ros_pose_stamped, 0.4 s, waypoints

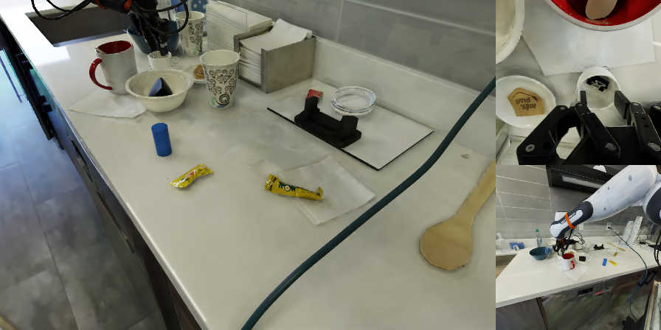R 726 258 65, 17 -2 -99, 17 99 1, 41. Camera 69 -422 387, 67 40 -63, 51 -86 -1
pose: {position: {x: 0.7259, y: 0.2581, z: 0.0645}, orientation: {x: 0.084, y: 0.993, z: -0.004, w: 0.083}}
gripper: {position: 0.0407}

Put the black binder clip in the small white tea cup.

pose: {position: {x: 0.7048, y: 0.2497, z: 0.1509}, orientation: {x: 0.084, y: 0.993, z: -0.005, w: 0.083}}
gripper: {position: 0.0404}
